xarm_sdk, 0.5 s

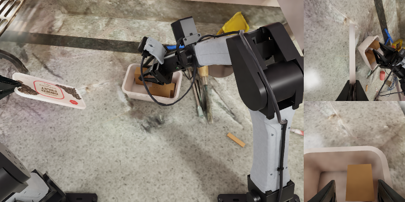R 392 38 64, 13 80 -59, 98 -20 -5, 45. L 225 321 237, 50 -44 -75, 57 -48 67, 5. Camera -120 -10 730, 52 3 -85, 1 -100 -3
right.set_servo_cartesian([391.7, 38.1, 63.7, -175.6, -53.8, 75.1])
right.set_gripper_position(389)
left.set_servo_cartesian([224.8, 321.3, 236.9, 138.2, 0.9, 49.5])
left.set_gripper_position(41)

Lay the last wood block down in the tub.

right.set_servo_cartesian([397.3, 44.2, 62.5, -178.3, -54.4, 77.3])
right.set_gripper_position(279)
left.set_servo_cartesian([224.7, 321.3, 236.7, 138.3, 0.9, 49.5])
left.set_gripper_position(0)
